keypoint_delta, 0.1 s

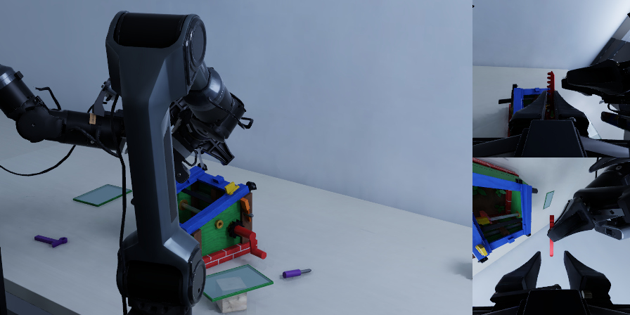R -87 344 1229, -28 33 90, -66 -75 7, 43. L -127 370 1250, 96 21 21, 27 -34 -90, 15. Camera 577, 0 31 95, 100 0 0

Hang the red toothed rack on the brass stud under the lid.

R495507523506503499501496502 L500500500496505513504495487
